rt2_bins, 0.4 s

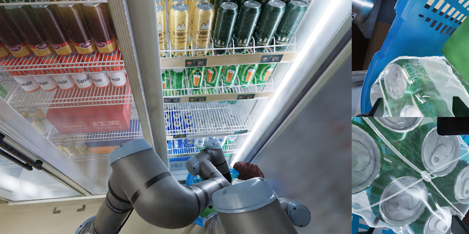R 310 -384 -85, 43 11 -90, 81 40 43, 88. L 280 -271 -80, -65 -33 -69, 55 42 -72, 87. Camera 73 2 890, 60 0 -80, -1 -100 0

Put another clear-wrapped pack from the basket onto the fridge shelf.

0 128 129 128 128 128 128 0 128 126 128 128 128 128 0
